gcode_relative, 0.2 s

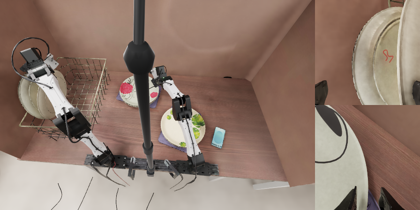R 622 23 78, 64 30 -71, 58 -79 20, 20. L 327 622 383, 39 74 -56, -9 -57 -82, 88. Camera -180 -30 964, 54 2 -84, 8 -100 2

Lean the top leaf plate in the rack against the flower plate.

T1 G91 G1 X0.0 Y0.0 Z0.0 A0.0 B0.0 C0.0 S19.6
T2 G91 G1 X-0.1 Y19.3 Z3.7 A3.5 B0.2 C-0.7 S88.8
